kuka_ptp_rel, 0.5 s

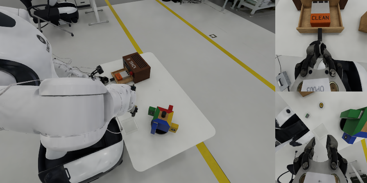R joints 23 -54 -62 -108 11 3 23, 390 -182 187, 18 25 -95, 82 -57 0, 38. L joints 108 -58 -52 -89 48 34 12, 341 258 28, 86 8 -50, 9 -100 0, 0. Camera 281 -559 865, 24 57 -78, 92 -39 0

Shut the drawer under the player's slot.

R: GRIP(37.9)
L: PTP_REL {A1 -2.77, A2 -0.43, A3 -0.17, A4 1.78, A5 -0.11, A6 -1.01, A7 -1.64}
